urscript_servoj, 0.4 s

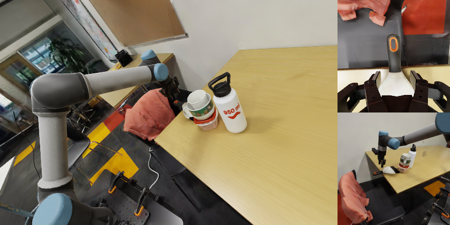R joints -187 -45 76 -122 -89 -78, 756 49 116, 3 0 -100, 95 -32 3, 52. Camera 184 -628 628, 46 69 -56, 48 -73 -50
servoj([-3.2580, -0.7917, 1.3208, -2.1336, -1.5615, -1.3637])
rq_move(98)

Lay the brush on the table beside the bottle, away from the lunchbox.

servoj([-3.2439, -0.7505, 1.2626, -2.0784, -1.5700, -1.3933])
rq_move(99)
